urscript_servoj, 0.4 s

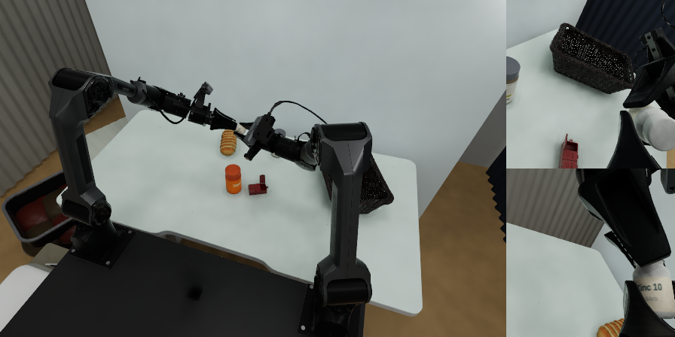R joints 21 121 -62 -59 -64 1, 383 50 265, 31 94 -11, 87 -24 44, 27. L joints -5 105 -62 -85 61 94, 382 78 284, 26 -91 -33, -79 -40 46, 43. Camera -296 -210 846, 67 22 -72, 31 -95 1
servoj([0.3596, 2.1189, -1.0757, -1.0328, -1.1212, 0.0204]) # right
rq_move(186) # right
servoj([-0.0955, 1.8408, -1.0840, -1.4839, 1.0661, 1.6480]) # left
rq_move(146) # left

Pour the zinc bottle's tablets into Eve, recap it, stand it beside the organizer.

rq_move(255) # right
servoj([-0.1343, 1.8033, -1.2158, -1.1763, 1.0059, 1.2652]) # left
rq_move(142) # left
